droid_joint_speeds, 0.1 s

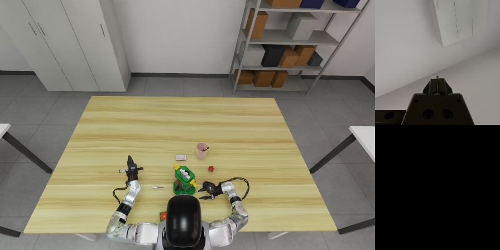R joints -34 -45 49 43 38 -36 79, 242 -97 62, -9 90 -42, -99 -13 -8, 34. L joints -12 58 -17 -6 -39 -6 38, 374 299 245, 93 30 23, -35 91 22, 0. Camera -130 5 1116, 65 -2 -76, 0 -100 3

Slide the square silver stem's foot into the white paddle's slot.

[-0.43, 0.41, 0.47, -0.11, -0.63, 0.07, 0.23, 0.59, 0.54, 0.37, 0.77, -0.03, -1.49, -0.05, -1.18, 1.00]
